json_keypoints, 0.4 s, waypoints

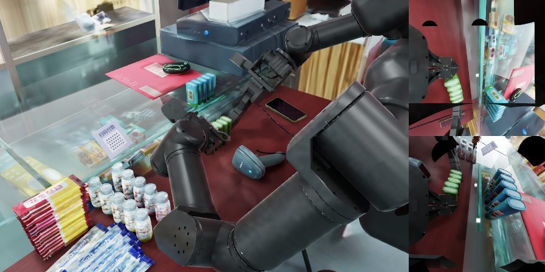R 525 -191 29, 33 49 -81, 19 -87 -45, 0. L 524 -57 29, 42 -49 -76, -22 -87 44, 0. Camera -69 622 694, 53 -63 -57, -76 -65 0
{"right": {"points": [485.0, -250.0, 125.4, 523.2, -182.6, 33.3, 526.9, -200.0, 24.3]}, "left": {"points": [473.7, 2.5, 120.6, 522.3, -65.3, 33.8, 526.6, -47.9, 24.9]}}

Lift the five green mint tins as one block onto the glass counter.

{"right": {"points": [482.0, -236.0, 129.0, 517.4, -165.2, 38.3, 521.5, -182.3, 28.7]}, "left": {"points": [469.8, -5.6, 124.8, 516.5, -75.7, 38.7, 521.1, -58.6, 29.6]}}
